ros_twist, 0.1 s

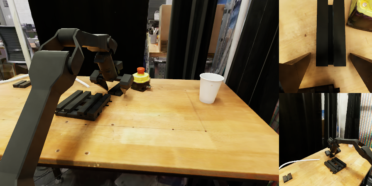R 569 37 18, 40 -6 -91, -14 -99 0, 86. Camera -53 -216 325, 88 20 -43, 22 -97 1

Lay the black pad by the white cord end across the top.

twist: {linear: {x: 0.001, y: 0.000, z: -0.006}, angular: {x: 0.00, y: 0.00, z: 0.00}}
gripper: {position: 0.045}
